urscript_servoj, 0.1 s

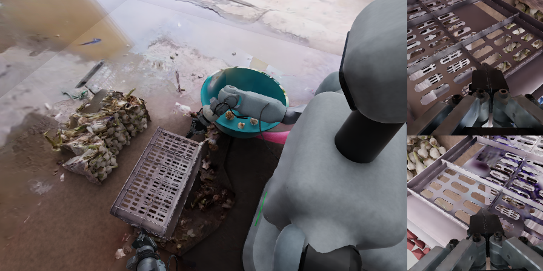R joints -64 66 28 95 145 -23 58, 482 -143 240, 45 65 -62, -76 -8 -64, 0. L joints 83 -52 -40 -103 -151 15 -47, 437 288 244, 60 -45 -66, 76 8 64, 0. Camera 168 295 1145, 23 -47 -85, -90 -44 0
servoj([-1.1107, 1.1438, 0.4863, 1.6583, 2.5391, -0.3981, 1.0155]) # right
rq_move(255) # right
servoj([1.4450, -0.9142, -0.7049, -1.7978, -2.6376, 0.2676, -0.8207]) # left
rq_move(255) # left

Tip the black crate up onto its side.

servoj([-1.0702, 1.1453, 0.4706, 1.6235, 2.5668, -0.4260, 1.0165]) # right
servoj([1.3982, -0.9126, -0.6877, -1.7650, -2.6601, 0.3028, -0.8248]) # left
